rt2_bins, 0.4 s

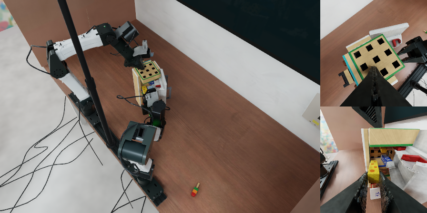R 245 24 190, 37 92 -12, 93 -37 1, 21. L 294 117 286, 40 -40 -82, -70 -71 0, 0. Camera -168 -549 1070, 38 44 -81, 76 -65 0

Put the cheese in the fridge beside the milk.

0 128 131 124 126 130 125 255 128 128 128 128 128 128 255
